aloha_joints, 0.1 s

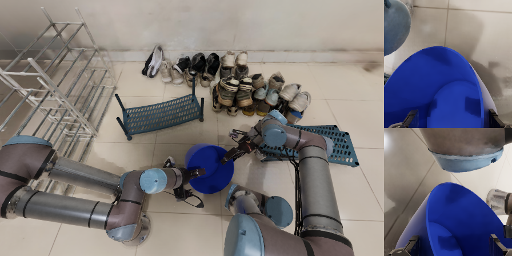R joints 65 -117 130 -68 -63 -61, 230 -146 201, -26 63 -73, -35 64 68, 88. L joints -11 -136 150 -131 -66 -100, 184 6 190, 32 -48 -81, 0 86 -51, 88. Camera -96 24 1000, 56 -2 -83, -7 -100 -2
[-0.200, -2.378, 2.623, -2.283, -1.156, -1.744, 1.00, 1.130, -2.041, 2.275, -1.189, -1.100, -1.059, 1.00]

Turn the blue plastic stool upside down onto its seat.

[0.036, -2.378, 2.627, -2.402, -1.452, -1.592, 1.00, 1.243, -1.965, 2.237, -1.163, -1.101, -0.846, 1.00]
